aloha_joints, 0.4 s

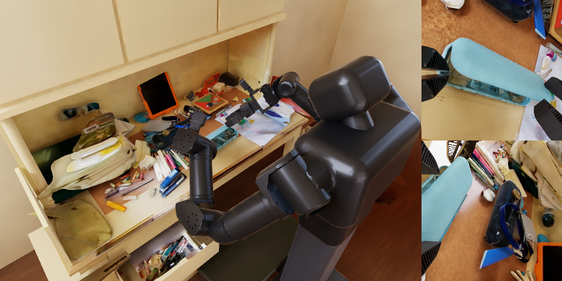R joints -37 -25 18 -96 -46 72 24, 561 -70 83, 39 73 -56, 64 -65 -41, 84. L joints -35 29 -31 -106 -10 62 -68, 518 93 41, 24 -59 -77, -92 -39 0, 4. Camera -212 686 930, 57 -49 -66, -65 -76 0
[-0.608, 0.506, -0.546, -1.845, -0.176, 1.074, -1.182, 0.04, -0.642, -0.436, 0.316, -1.681, -0.803, 1.258, 0.413, 0.89]

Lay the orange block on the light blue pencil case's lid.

[-0.473, 0.569, -0.330, -2.234, -0.245, 1.507, -1.132, 0.36, -0.584, -0.466, 0.314, -1.734, -0.849, 1.234, 0.374, 0.90]
